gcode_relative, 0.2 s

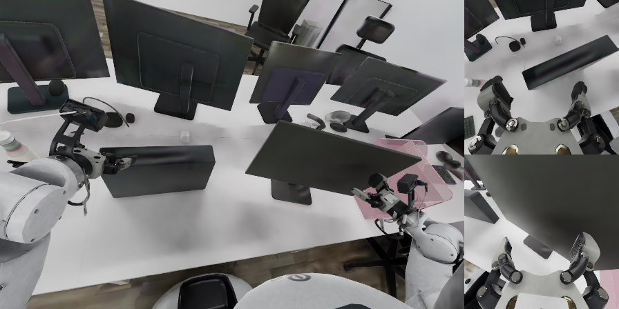R 354 -451 320, 91 34 -24, 36 -93 1, 120. L 469 335 338, 77 -25 -59, -35 -94 -5, 120. Camera 151 197 807, 52 -31 -80, -17 -95 26

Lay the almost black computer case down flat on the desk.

T2 G91 G1 X6.2 Y-16.8 Z-0.7 A4.9 B0.4 C-6.8 S120.2
